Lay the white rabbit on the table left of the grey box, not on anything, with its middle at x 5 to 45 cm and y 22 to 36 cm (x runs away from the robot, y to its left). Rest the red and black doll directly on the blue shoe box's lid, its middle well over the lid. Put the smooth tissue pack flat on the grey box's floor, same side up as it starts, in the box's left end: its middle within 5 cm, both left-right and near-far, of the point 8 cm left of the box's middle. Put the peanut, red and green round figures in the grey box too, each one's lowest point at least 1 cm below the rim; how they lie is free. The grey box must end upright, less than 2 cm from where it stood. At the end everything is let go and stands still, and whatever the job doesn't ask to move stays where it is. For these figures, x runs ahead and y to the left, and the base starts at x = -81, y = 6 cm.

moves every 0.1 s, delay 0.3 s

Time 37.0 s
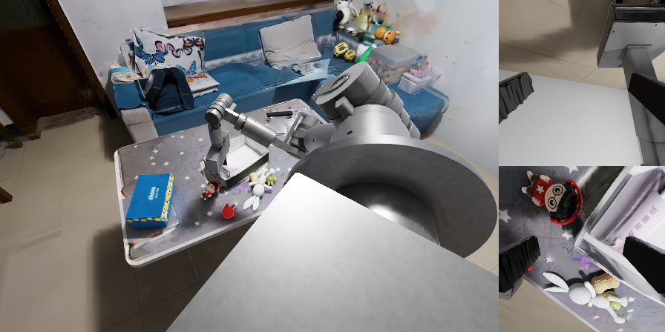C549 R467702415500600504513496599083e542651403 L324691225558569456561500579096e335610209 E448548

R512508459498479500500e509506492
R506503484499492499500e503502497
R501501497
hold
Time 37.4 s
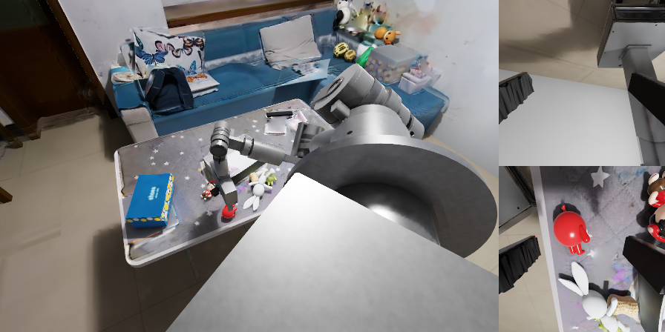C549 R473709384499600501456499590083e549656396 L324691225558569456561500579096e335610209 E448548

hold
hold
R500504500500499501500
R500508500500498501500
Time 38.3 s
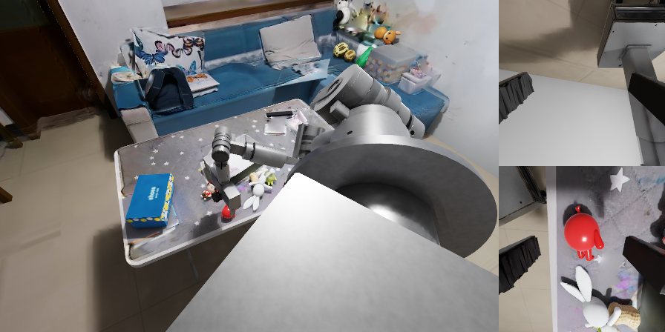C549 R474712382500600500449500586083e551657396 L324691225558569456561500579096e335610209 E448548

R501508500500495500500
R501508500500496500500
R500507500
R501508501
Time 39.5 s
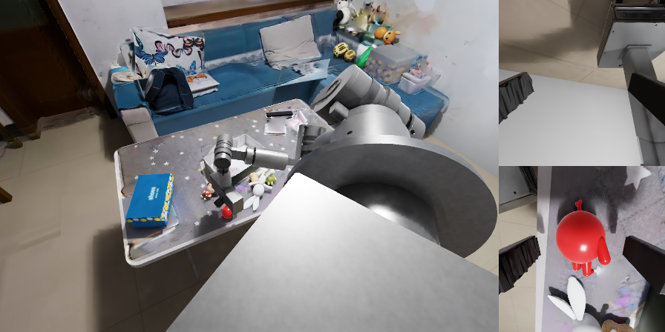C549 R475721382499600500441499580083e553657396 L324691225558569456561500579096e335610209 E448548

R500503499
R500502500
R500503500
R500503500
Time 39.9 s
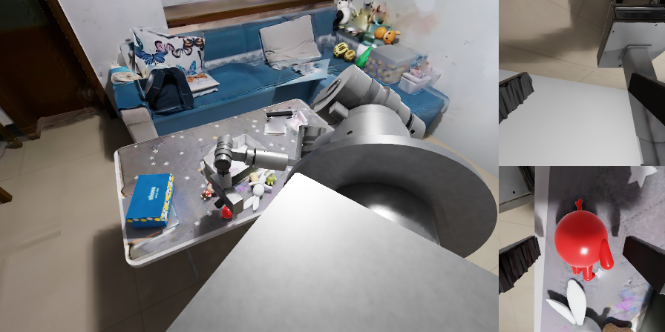C549 R475722382499600500441499580083e554657395 L324691225558569456561500579096e335610209 E448548

R500503500
R500503500
R501502500
R501502500
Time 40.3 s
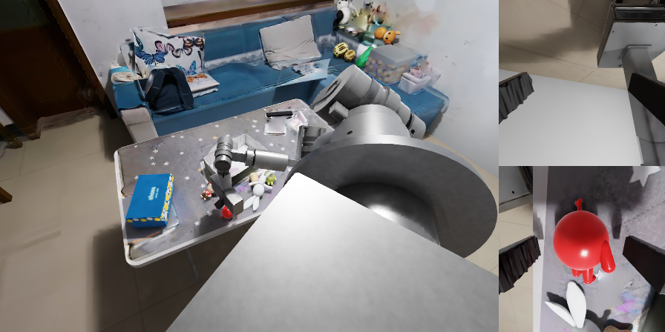C549 R475723382499600500441499580083e554657395 L324691225558569456561500579096e335610209 E448548

R500503500
R500503500
R500503499
R500503499
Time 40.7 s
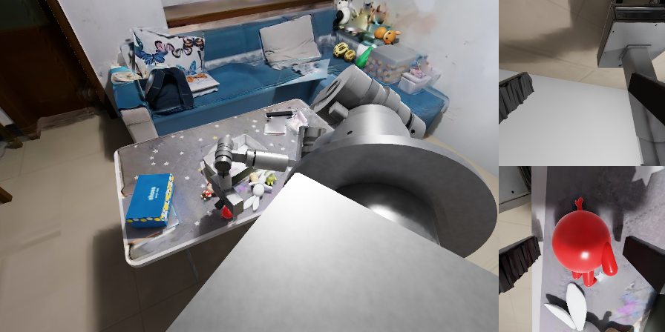C549 R475724382499600500441499580083e554657395 L324691225558569456561500579096e335610209 E448548

hold
hold
hold
hold
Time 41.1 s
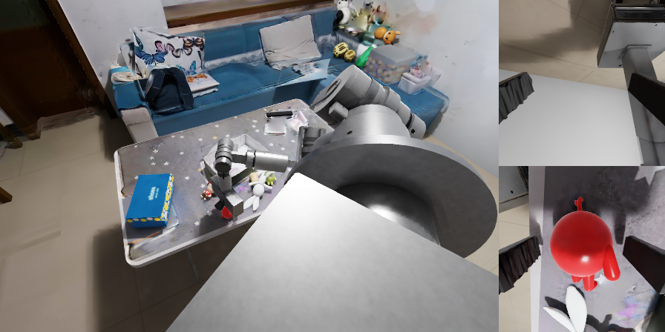C549 R475725382499600500441499580083e554657395 L324691225558569456561500579096e335610209 E448548

R500500500500500500460
R500500500500500500460
R500500500500500500460
R500500500500500500460
R500500500500500500460
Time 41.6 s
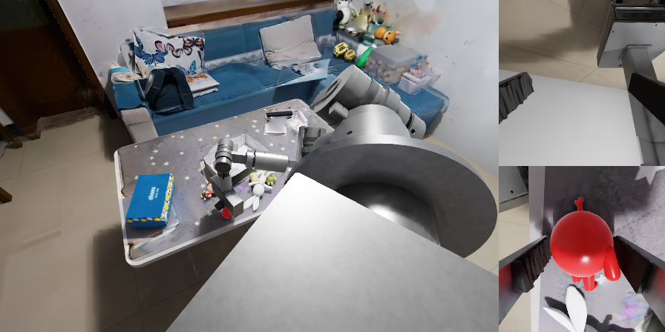C549 R475725382499600500441499580055e554657394 L324691225558569456561500579096e335610209 E448548

R500500500500500500460
R500492500
R500484500
R499471501
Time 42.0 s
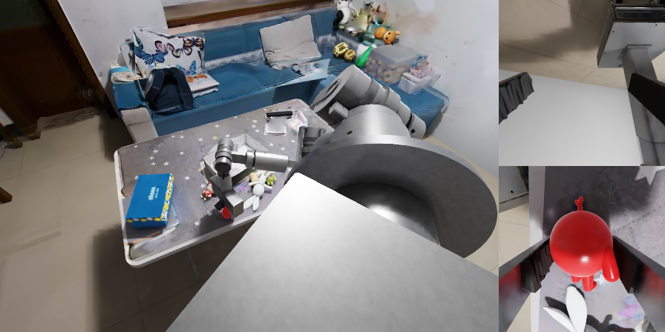C549 R475725382499600500441499580050e554657395 L324691225558569456561500579096e335610209 E448548

R499461501
R498457501
R499456501
R498463501
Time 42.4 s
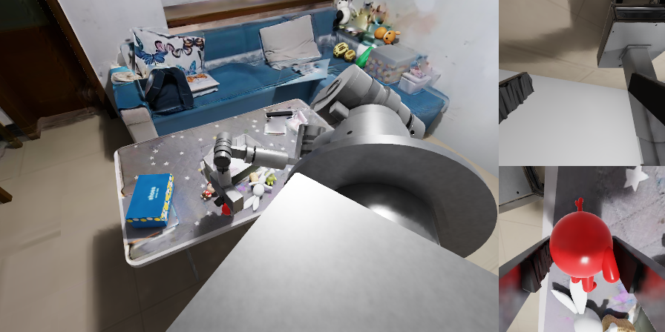C549 R475716382499600500440500580050e552656396 L324691225558569456561500579096e335610209 E448548

R498470501
R499484501
R499496501
hold
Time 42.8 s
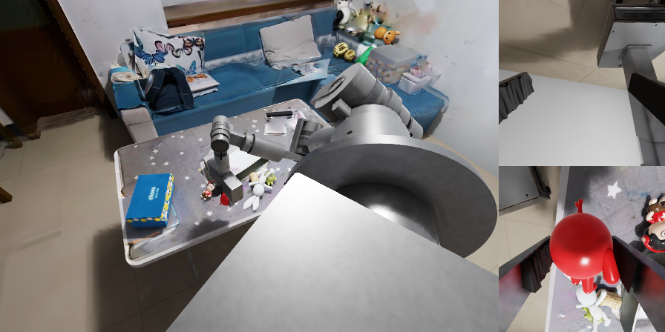C549 R475699382499600500440500580050e547654399 L324691225558569456561500579096e335610209 E448548

hold
R499502508500502499490e500499502
R499506528500506499490e505496506
R500510555499511499490e512492512
R506514578499515499490e518489517
